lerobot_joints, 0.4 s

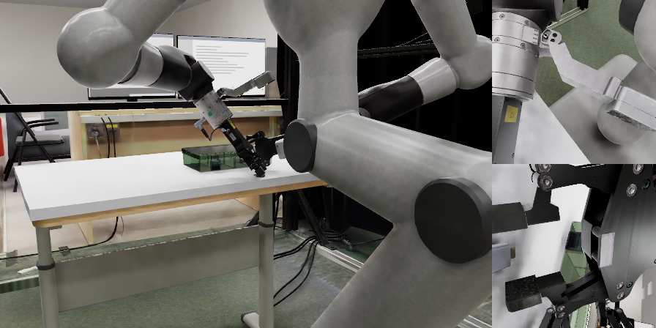R joints -1 39 -67 -101 -66 19 -12, 287 27 41, 67 70 -27, 19 19 96, 28. L joints -22 39 57 -103 14 6 -75, 187 41 22, -37 -49 -79, -80 60 0, 37. Camera -721 594 228, 85 -49 -18, -50 -87 -1
{"right_j1.pos": -0.5, "right_j2.pos": 39.4, "right_j3.pos": -66.5, "right_j4.pos": -101.0, "right_j5.pos": -66.3, "right_j6.pos": 18.6, "right_j7.pos": -12.1, "right_grip.pos": 40, "left_j1.pos": -21.6, "left_j2.pos": 38.9, "left_j3.pos": 57.2, "left_j4.pos": -102.6, "left_j5.pos": 13.9, "left_j6.pos": 6.4, "left_j7.pos": -75.3, "left_grip.pos": 54}

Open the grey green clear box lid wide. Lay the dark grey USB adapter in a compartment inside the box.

{"right_j1.pos": -0.3, "right_j2.pos": 40.7, "right_j3.pos": -66.0, "right_j4.pos": -104.6, "right_j5.pos": -66.2, "right_j6.pos": 19.3, "right_j7.pos": -9.8, "right_grip.pos": 38, "left_j1.pos": -25.1, "left_j2.pos": 39.1, "left_j3.pos": 62.0, "left_j4.pos": -100.2, "left_j5.pos": 12.2, "left_j6.pos": 5.4, "left_j7.pos": -72.9, "left_grip.pos": 10}
